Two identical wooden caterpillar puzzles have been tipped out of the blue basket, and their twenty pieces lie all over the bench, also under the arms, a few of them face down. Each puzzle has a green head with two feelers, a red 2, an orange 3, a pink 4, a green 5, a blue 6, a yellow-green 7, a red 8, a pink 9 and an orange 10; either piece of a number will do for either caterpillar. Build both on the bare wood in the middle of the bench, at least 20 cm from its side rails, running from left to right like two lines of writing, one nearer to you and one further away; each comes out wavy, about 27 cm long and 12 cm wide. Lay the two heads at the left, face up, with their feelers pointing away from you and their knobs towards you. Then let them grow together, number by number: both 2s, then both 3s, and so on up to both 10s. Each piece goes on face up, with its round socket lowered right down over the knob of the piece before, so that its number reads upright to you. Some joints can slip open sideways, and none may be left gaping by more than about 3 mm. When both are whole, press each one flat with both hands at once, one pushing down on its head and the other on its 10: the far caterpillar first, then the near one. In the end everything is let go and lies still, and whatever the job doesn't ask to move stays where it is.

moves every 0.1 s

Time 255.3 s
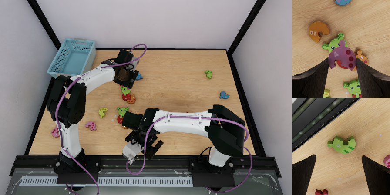C559 R500700304486597478421502562086 L473695385519587546590503457050

R498497502 L531512500494512501490
R498497502 L528511499495511501490
R498497502 L527511499495510501490
R498497502 L525513498496509501490
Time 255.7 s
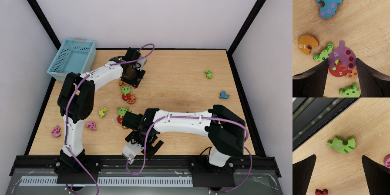C559 R500700304485597479421502562086 L482697388523588541586502449050

R498498502 L524515497496509500490
R498498501 L516516492497507500490
R498499501 L511516491499506499490
R498499501 L506513489500504499490
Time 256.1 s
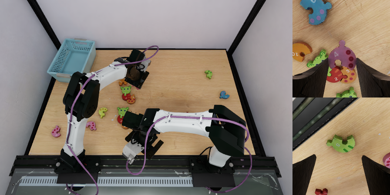C559 R500699304485597479421501562086 L486700388524589538584501446050

L503513487500504499490
L502510487499503500490
L504505490500503499490
L505502493501503499490
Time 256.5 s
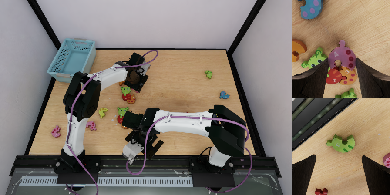C559 R500699304485597479421501562086 L485704385523590536584501445050

L505502493501503499490
L504502491500503499490
L503502491500503499490
L503501492500503499490
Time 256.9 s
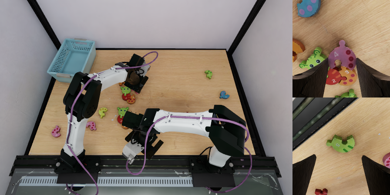C559 R500699304485597479421501562086 L484706384523591535584501445050

L504499493501503499490
L505497495501503499490
L505497495501503499490
L505497495501503499490
L505497495501503499490
L505497495501503499490
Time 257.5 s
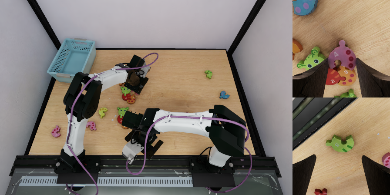C559 R499699305485597479421501562086 L485707383523591535583501444050

L504496497
L502494500
L501494501
L500497501
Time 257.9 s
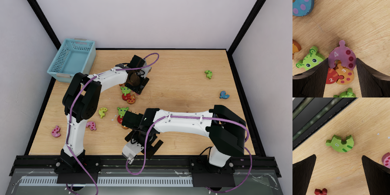C559 R499699305485597479421501562086 L486705383524590536582500443050

hold
L499502500
L498503500
L499503500
L499502500
L499502500
L499502500
L499502500
L499502500
R499510500 L497502500499497500490
R497518501500499500500 L495502500499495499490
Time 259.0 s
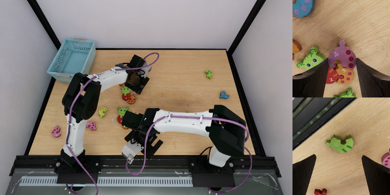C559 R499699305484597480421500562086 L486705383525590536582500442050

R497521501 L495502499499494499490
R501526499 L496504497499495499490
R507529497499499496500 L498503496500496499490
R509526496499499496500 L499501498501497499490
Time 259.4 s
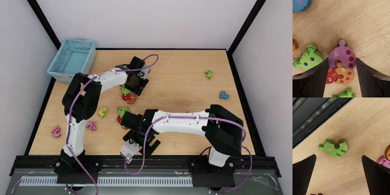C559 R496702306481596481421497562086 L485707381524591534582500443050

R510525496499499496500 L500499499502497499490
R509523497499499496500 L499499499502497499490
R509522496499499496500 L498499499501497499490
R510522496499499495500 L497500498501497499490
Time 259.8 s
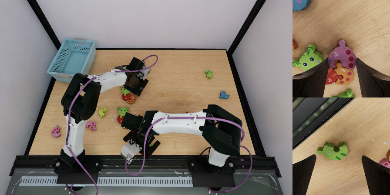C559 R496704306480596481421496562086 L485708381525590535583500443050

R511522496499499495500 L497501496500497500490
R511521496499499495500 L496501495500497500490
R513521495499499495500 L496501494499497500490
R512518495498499495500 L495501493499497501490
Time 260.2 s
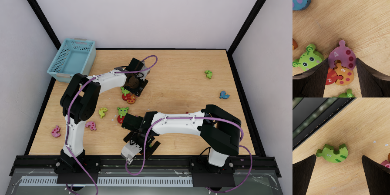C559 R496706306480596481421495562086 L485708381525590537582500443050

R512517495498499495500 L495501493498497501490
R511515496499499495500 L495500493498497501490
R511515495499499495500 L495500493498497501490
R512515495498499495500 L495500493498497501490
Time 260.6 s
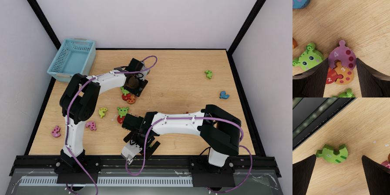C559 R496707306479596481421495562086 L484708380525590537582500443050

R512515495498499494500 L496500493498497501490
R511513495498499495500 L496500494498497501490
R507508497499499497500 L496500494498497501490
R504503498 L496500495498497501490
